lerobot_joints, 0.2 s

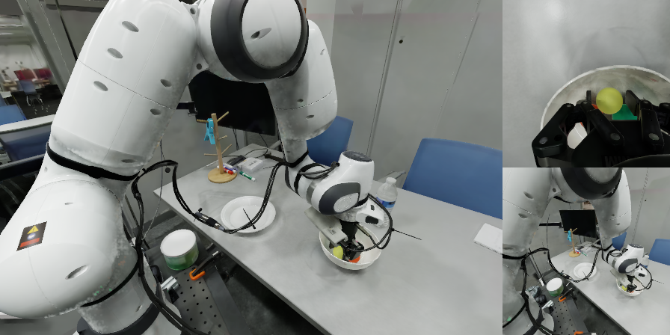R joints -5 38 -1 -123 1 161 5, 550 -59 33, 0 0 -100, 19 98 0, 56. Camera 92 -326 625, 44 75 -49, 84 -54 -6
{"j1.pos": -4.9, "j2.pos": 37.9, "j3.pos": -1.2, "j4.pos": -122.7, "j5.pos": 1.1, "j6.pos": 160.8, "j7.pos": 4.7, "grip.pos": 64}

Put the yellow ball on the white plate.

{"j1.pos": -4.7, "j2.pos": 37.7, "j3.pos": -1.2, "j4.pos": -122.9, "j5.pos": 1.1, "j6.pos": 160.8, "j7.pos": 4.9, "grip.pos": 22}
